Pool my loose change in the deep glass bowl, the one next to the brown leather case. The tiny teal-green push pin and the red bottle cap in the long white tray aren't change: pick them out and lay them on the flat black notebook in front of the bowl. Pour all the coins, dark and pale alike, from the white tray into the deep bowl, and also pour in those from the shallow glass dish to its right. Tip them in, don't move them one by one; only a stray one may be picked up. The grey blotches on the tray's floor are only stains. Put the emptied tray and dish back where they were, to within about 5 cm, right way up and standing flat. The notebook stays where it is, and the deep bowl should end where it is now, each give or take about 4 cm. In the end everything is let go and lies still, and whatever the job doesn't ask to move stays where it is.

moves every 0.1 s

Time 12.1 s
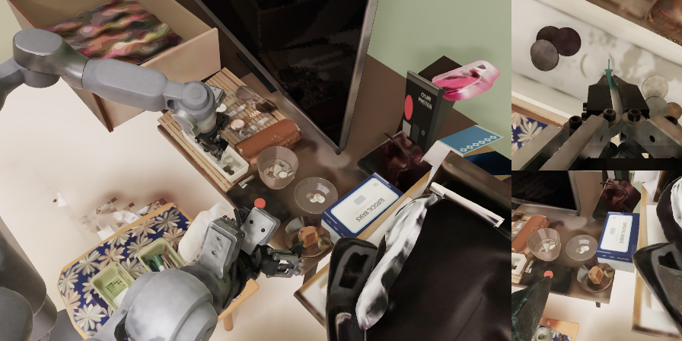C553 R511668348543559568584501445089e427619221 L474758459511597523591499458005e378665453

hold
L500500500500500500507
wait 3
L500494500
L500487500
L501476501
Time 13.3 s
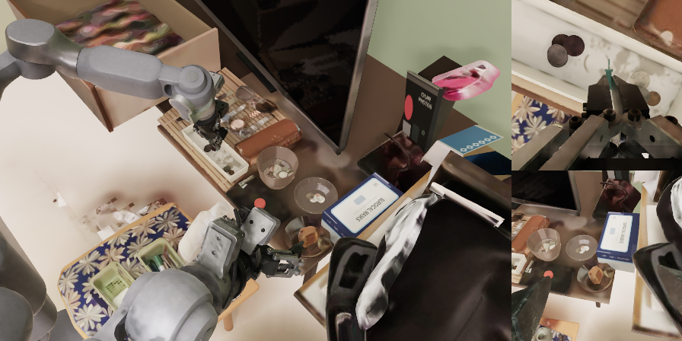C553 R511668348543559568584501445089e427619221 L474746460511597523591499458005e377660454

L500496500e500503500
hold
hold
hold
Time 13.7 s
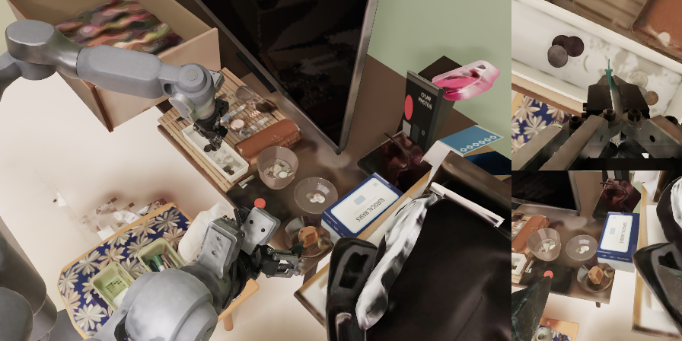C553 R511668348543559568584501445089e427619221 L474745460512597523591499458005e377661454

hold
L504499493501504500500
L509498486501508500500
L520496472501516499500
L526494465502522498500
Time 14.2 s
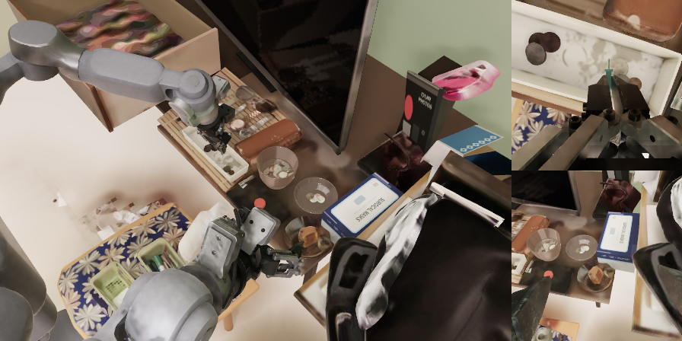C553 R511668348543559568584501445089e427619221 L478745455514596523585500448005e379660453

L529494458502525497500
L529494457502525497500
L529496457502525498500
L529497457502525498500
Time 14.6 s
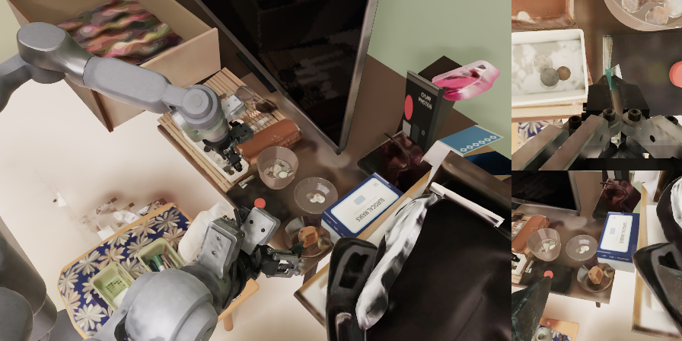C553 R511668348543559568584501445089e427619221 L490742437526595518560499420005e385659449

L522513468502518498500
L515529480501511499500e514499489
L504535491500505501500e511497492
L500527502
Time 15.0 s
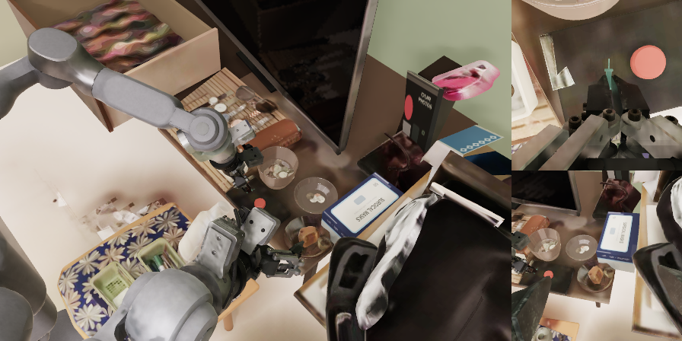C553 R511668348543559568584501445089e427619221 L497752427530594514544499410005e391659445

L500516505
L500512500
L502504500500500499514e503492498
L501501500500500499514e503490498
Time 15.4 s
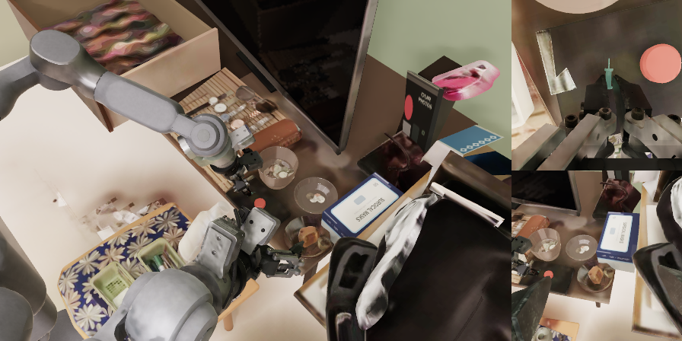C553 R511668348543559568584501445089e427619221 L497756427531594514544499410012e392659445

L501499502501500500511
hold
hold
hold
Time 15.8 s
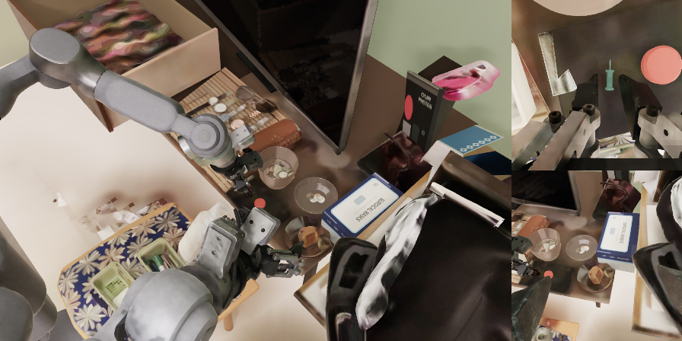C553 R511668348543559568584501445089e427619221 L497756427531594515544500410018e392658444

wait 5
L498489499
L497478498
L493458502500504499500
L489447505500507498500
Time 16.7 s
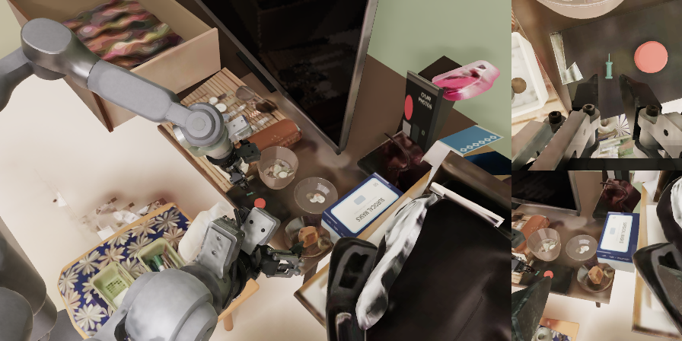C553 R511668348543559568584501445089e427619221 L495745428531594513541499409018e388652447

L485463519499516494514
L481487525498524492514e455468522
L472504533498525494521e457464517
L474502535500526494514
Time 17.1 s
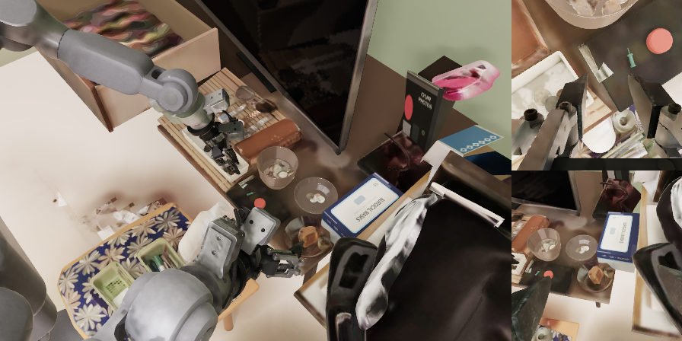C553 R511668348543559568584501445089e427619221 L489738437544590498508494400037e373641455

L473503538499525494519
L474505536498524494513e471488508
L477503536498524493519e482486503
L476502541500525493513
